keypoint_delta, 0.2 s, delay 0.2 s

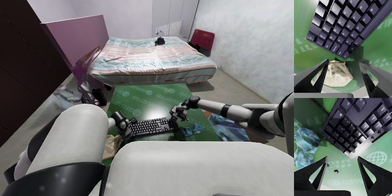R 245 642 402, 1 100 -2, -77 2 64, 82. L -163 648 266, 2 100 1, 70 -1 -71, 83. Base. Camera 695, -1 71 71, 100 1 0

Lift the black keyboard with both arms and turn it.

R489506505507501503493500499 L500500500503500497497500503
